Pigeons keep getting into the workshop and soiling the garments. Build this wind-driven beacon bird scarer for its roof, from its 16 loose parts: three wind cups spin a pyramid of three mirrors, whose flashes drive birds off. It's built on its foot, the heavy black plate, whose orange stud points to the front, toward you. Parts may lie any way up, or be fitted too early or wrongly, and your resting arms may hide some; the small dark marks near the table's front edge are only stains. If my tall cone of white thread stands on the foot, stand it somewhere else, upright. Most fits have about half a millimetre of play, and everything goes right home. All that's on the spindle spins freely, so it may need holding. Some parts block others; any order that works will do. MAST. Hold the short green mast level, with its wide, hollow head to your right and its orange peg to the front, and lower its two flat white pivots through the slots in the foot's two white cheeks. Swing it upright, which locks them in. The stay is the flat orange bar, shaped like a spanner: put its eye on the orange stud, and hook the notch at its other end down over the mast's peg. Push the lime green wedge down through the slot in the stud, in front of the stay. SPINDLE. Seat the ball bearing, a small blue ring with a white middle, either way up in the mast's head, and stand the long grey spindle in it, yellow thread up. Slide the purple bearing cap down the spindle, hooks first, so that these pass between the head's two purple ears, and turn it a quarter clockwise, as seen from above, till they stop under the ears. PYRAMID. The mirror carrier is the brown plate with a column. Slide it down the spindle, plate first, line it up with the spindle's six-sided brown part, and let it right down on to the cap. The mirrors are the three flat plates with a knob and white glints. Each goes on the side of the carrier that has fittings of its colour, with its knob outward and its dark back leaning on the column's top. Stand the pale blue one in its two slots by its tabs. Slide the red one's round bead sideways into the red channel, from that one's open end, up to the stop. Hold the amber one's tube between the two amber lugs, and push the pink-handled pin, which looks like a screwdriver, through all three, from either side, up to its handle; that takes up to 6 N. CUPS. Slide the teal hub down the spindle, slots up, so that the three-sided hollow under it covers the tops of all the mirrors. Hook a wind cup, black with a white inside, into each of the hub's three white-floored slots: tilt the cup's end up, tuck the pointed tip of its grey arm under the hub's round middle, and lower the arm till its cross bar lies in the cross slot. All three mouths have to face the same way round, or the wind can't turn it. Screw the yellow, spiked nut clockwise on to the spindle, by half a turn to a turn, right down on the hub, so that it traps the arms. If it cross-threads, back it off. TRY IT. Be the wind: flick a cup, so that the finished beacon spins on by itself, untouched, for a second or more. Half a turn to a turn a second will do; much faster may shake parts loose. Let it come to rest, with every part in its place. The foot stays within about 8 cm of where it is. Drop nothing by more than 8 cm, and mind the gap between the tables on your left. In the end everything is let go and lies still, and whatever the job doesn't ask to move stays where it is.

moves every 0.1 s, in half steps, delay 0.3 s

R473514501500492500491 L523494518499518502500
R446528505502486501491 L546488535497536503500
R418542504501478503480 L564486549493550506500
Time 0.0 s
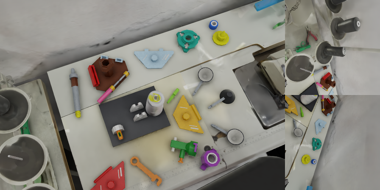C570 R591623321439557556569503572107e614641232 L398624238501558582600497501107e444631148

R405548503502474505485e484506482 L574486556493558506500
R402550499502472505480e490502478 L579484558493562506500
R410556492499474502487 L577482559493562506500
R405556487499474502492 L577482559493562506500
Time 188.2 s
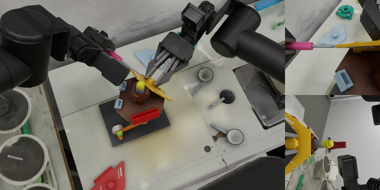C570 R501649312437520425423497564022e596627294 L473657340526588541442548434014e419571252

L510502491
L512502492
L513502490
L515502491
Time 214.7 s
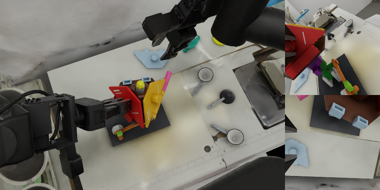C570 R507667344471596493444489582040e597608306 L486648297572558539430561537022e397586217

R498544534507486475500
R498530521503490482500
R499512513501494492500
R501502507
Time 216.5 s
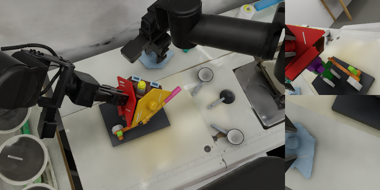C570 R506694354500600499428500569040e573611309 L484647303578562490461561569022e410579242

R501506498502500501460 L500504511499518502490
R502504496500500500473 L500504504499508502490
R501504498500500500479
R501504498500500500479
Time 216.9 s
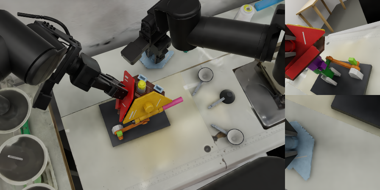C570 R506695354500600500428500569022e573612309 L484647305574562476473561574022e417578250

R502504496500500500479
R501504498
R501504498
R501504498
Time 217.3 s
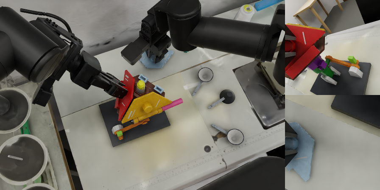C570 R506695354499600500428499569022e574612309 L484648305574563475474561575022e418578252

R501504498
R501504498
R501504498
R501486498
R501466498
R497442497496502500490
R493426497494502504490
R491420476476510511490
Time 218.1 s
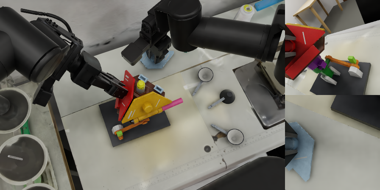C570 R507692353501600499428501569022e575610309 L484648305574563475473561575022e418578252

R492418453458518517490
R492416449450524520490
R490416441447524521490
R491420440446524520490
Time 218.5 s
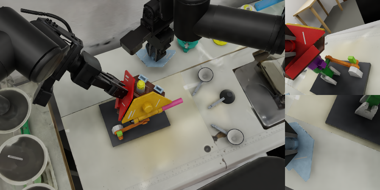C570 R506679347494598481433510573022e579608310 L484648305574563475473561575022e418578252

R492420438446524518490
R494420439446524518490
R494420439446522520490
R496420439446524520490e538498492
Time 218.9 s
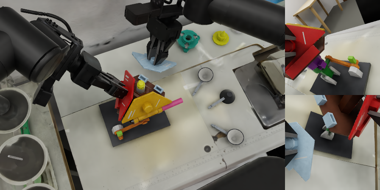C570 R504660331472577443445536575022e585607309 L484648305574563475473561575022e418578252

R496420439444524519490e543498490
R499436452455520513490
R498450460464516513490
R499478478474510510490
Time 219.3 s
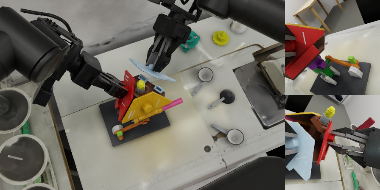C570 R503645319454548425450556566022e591609308 L484648305574563475473561575022e418578252

R501506494484506506490
R498508499492504503490
hold
R499494502
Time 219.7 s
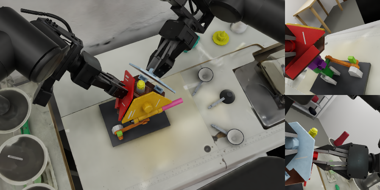C570 R503641314445529422452565558022e595611305 L484648305574563475473561575022e418578252

R499496502
R499496502
hold
hold
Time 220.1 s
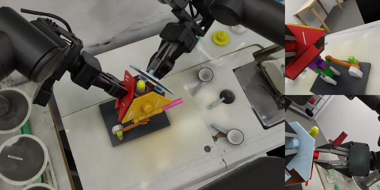C570 R502641314444528422451565558022e595612305 L484648305574563475473561575022e418578252

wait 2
R498500499
R498502499
R496504498503500499490
R497506497
R498506495503500497490
R498508495
R499506497503500497490
R499508497
R500508496503500497490
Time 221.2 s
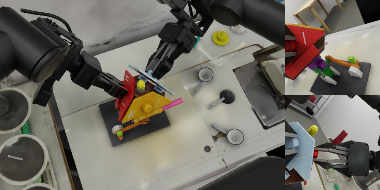C570 R502642314444530423452565559022e595612305 L484648305574563475473561575022e418578252

R500508496e505490504
R500506496502500496490e505490504
R501506498
R501506498503500497490
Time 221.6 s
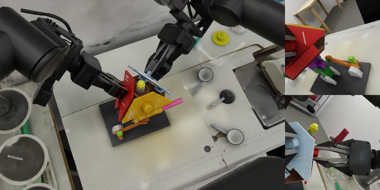C570 R501643313444532423453564561022e595612305 L484648305574563475473561575022e418578252

R499508497
R499508497
R499508497503500499490
R499508497
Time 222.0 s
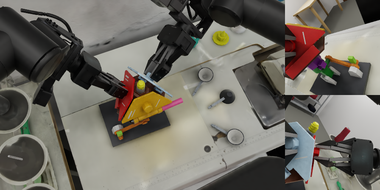C570 R501644313444534424454564562022e596611305 L484648305574563475473561575022e418578252

R500508496502500496490
R501508498
R501506498
R500506500
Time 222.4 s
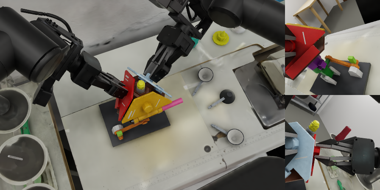C570 R501645313444535425455563563022e596611305 L484648305574563475473561575022e418578252

R500506500
R500508500
R502508501
R502508501
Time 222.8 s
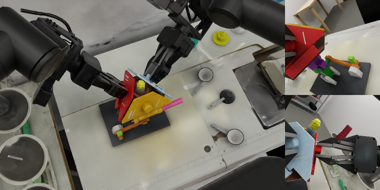C570 R501645313445536425455564563022e596611305 L484648305574563475473561575022e418578252

R503508499
R503510499
R502510501
R502510501
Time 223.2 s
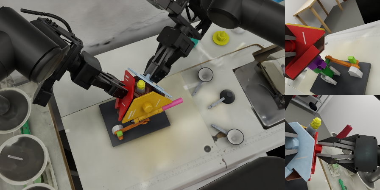C570 R501646313445535425455563563022e595612305 L484648305574563475473561575022e418578252

R502510501
R503512503
R501510503
R502508501
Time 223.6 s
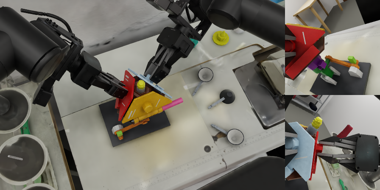C570 R501647313445535425455563563022e595612305 L484648305574563475473561575022e418578252

R501504498
R501504498
R500504500
R500504500
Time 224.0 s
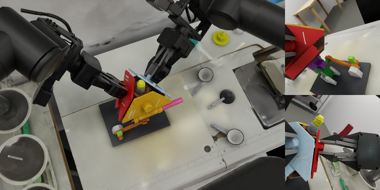C570 R501648314445536425455563563022e595612305 L484648305574563475473561575022e418578252

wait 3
R501502498505500498490
R500502496509500495490
R498500495509500493490
R497500497509500493490
R499500497506500496490
hold
hold
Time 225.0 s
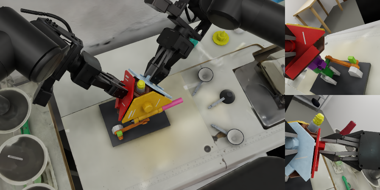C570 R501648313446542427458561567022e596611305 L484648305574563475473561575022e418578252

hold
R501500498500500500514 L500500500500500500514
R501500498500500500514 L500500500500500500514
R500500500500500500511 L500500500500500500512
hold
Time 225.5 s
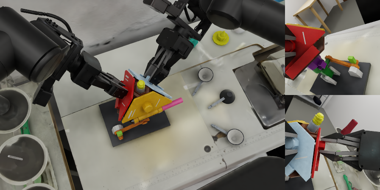C570 R501648313446543428458561567027e596611305 L484648305574563475473561575027e418578252

hold
hold
hold
hold
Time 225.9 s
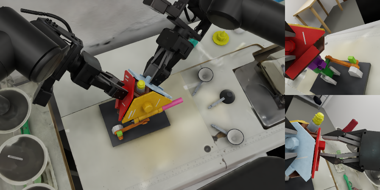C570 R501648313446543428458561567033e596610305 L484648305574563475473561575034e418577251

hold
R511490516 L484486506
R524482530 L469474511
R533478549503504499500 L457460514500496500500
R535478554 L452456510498494499500
R541512568514524493511 L480460465484476502500
R545548578526542485511 L510468422471460503500
R554564578529550484518 L526466396465456500500
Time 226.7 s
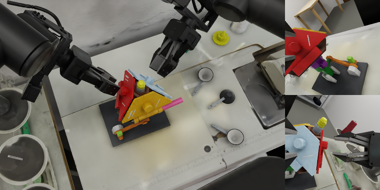C570 R507644320446543428459561567033e600608305 L477641307575562475473562573034e415575248

R549566573529550484513 L529466393465454500500
R552570572529550484518 L527468392465454500500e449486411
R550568572529550484512 L524470393464454502500e452482399
R552570571529550484517 L513476399462454503500
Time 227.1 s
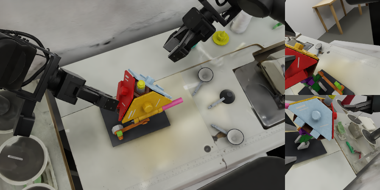C570 R516656338432562461493547588053e609607301 L481635288580559487451576543034e406572235

R552568571529550484512 L509476404459454500500
R552570571527550483518 L497480416456454501500
R550570572529550484513 L488482423454454500500
R540560559523542488514 L475482437452454499500
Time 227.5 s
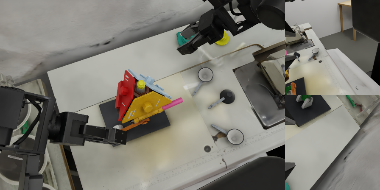C570 R528672357435576509538522590074e616611293 L485629266582558500442582495034e397572211

R533552545517536490509 L467482444451456496500
R522534534514524493508 L458482460450454496500
R514524519508514497500 L452482470450452496500
R508510512505508498500e492518492 L446482490452452495500
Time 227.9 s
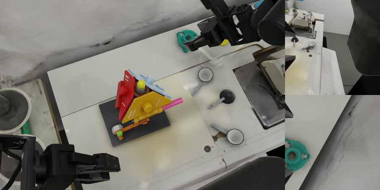C570 R537683369449577538562503578089e618615289 L480626255580559505449573454034e396577188

R501504503e494512493 L441478505454450495500
R496500498 L432476527456450501500
L425476542458450501500
R496498500 L418476558458448501500
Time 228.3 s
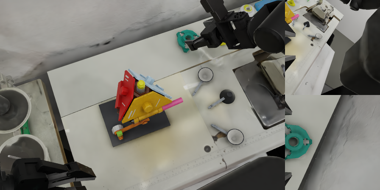C570 R539686372453577544567499574093e617619288 L468624251579560510475547415034e400589168

L412476569459446504500
L423478563465454505500
L437478555472462505500
L455484539481474503500
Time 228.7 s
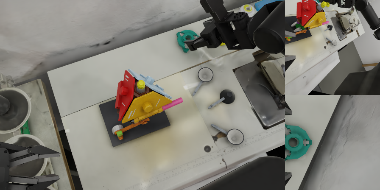C570 R538686372453576544567499574093e616619288 L450619264572567519514513402034e401587168

L471488527490484502500
L486494513495492502500
L495494507
L499496502
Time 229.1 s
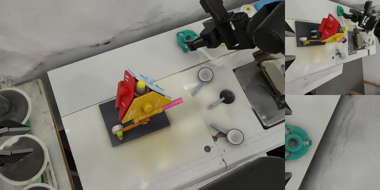C570 R538686372453576544567499574093e616619288 L442617270568570522530500405034e398582173

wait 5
R498508504
R496516505
R494522504
R495522502
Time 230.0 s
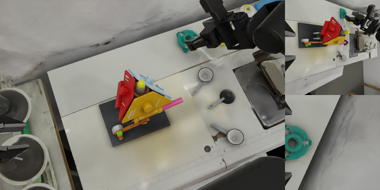C570 R538686372453576544567499574093e615620288 L442617271567571522531500405034e398581174

R494520504
R497518503
R497512501
R499512502
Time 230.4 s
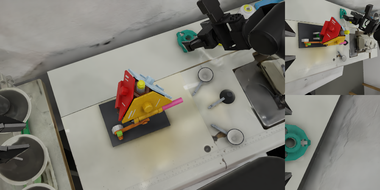C570 R536690373453576544567499574093e614621288 L442617271567571522531500405034e398581174

R497512503
R497514501
R497512501
R499512502
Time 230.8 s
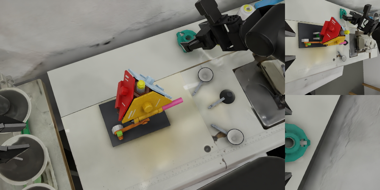C570 R536692374453576544567499574093e612622288 L442617271567571522531500405034e398581174

R499510502
R497510501
R497510501
R498508499
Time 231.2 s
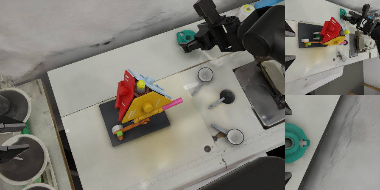C570 R535693374453576544567499574093e611623289 L442617271567571522531500405034e398581174

R500508500
R500508500
R500508500
R500506500
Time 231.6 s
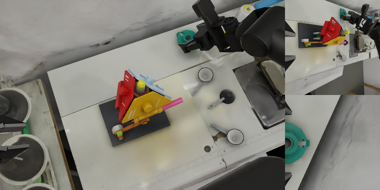C570 R535694374453576544567499574093e610623289 L442617271567571522531500405034e398581174

R500508500
R500508500
R500508500
R499508502
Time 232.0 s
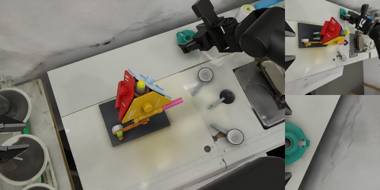C570 R534695375453576544567499574093e610624289 L442617271567571522531500405034e398581174

R499508502
R500506500
R500504500497500501460
R501504498497500501460
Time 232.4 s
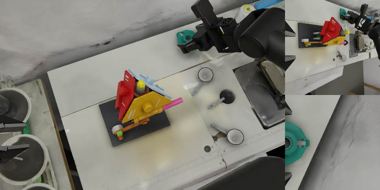C570 R534696375453576544567499574093e609624289 L442617271567571522531500405034e398581174

R501504498500500500460
R501504498500500500460
R501504498498500499460
R502504496498500499460
